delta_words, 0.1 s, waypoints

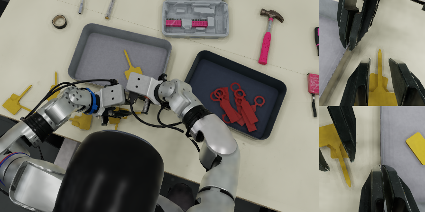R -55 889 319, -60 77 24, 26 -10 96, 3. L -82 881 277, 75 65 9, 12 0 -99, 23. Camera 925, 0 95 31, 100 0 0

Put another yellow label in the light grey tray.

R right 0 tipaway 0 close 3 L right 1 down 8 near 4 tipaway 0 close 1
